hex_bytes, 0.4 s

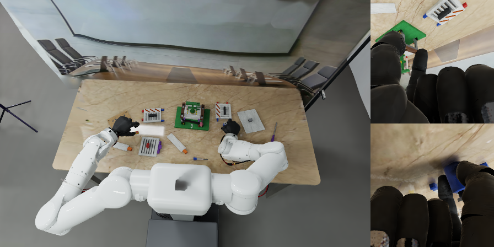R 246 1292 669, -52 55 65, -78 0 -63, 18, tips 11 -131 186, 12 -160 186, -3 -130 114, 11 -124 105, 25 -126 96. L -278 1069 529, 45 89 6, 22 -17 96, 24, tips -14 140 200, -13 162 187, -25 138 99, -4 131 97, 12 130 94. Camera 1308, -1 88 47, 100 1 0

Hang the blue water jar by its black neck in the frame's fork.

6A78077157F97FD805FFF800800800800800800800800800800800800800800800800800800800800800BF8800800800800800800800800800800800800800800800
